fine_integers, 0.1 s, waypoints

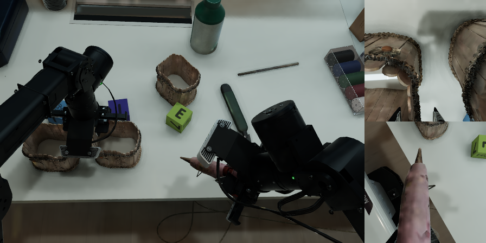R 199 -126 259, 23 43 -87, 87 -49 -1, 21. L 360 142 88, -5 -3 -100, 6 100 -3, 26. Camera 2 2 851, 45 -8 -89, -2 -100 8
19854,-12613,25895,-24249,-14162,-6231,2082,35980,14182,8815,-877,-30945,420,2577

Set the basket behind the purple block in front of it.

19894,-12689,25882,-24280,-14120,-6248,0,36178,14758,8674,-760,-31028,-49,2640
